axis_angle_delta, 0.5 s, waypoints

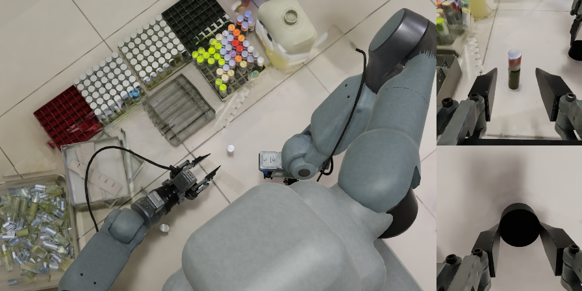R 127 -234 34, 0 0 -100, 79 -61 1, 39. L 259 -82 105, 6 -91 -40, -100 -7 0, 39. Camera 88 26 1659, 13 -9 -99, -60 -80 0

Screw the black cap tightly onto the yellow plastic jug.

right position: 3.7 -1.9 8.7; rotation: 0.01 0.01 1.00 33.3; gripper: 0.4
left position: 0.0 0.0 0.0; gripper: 4.0
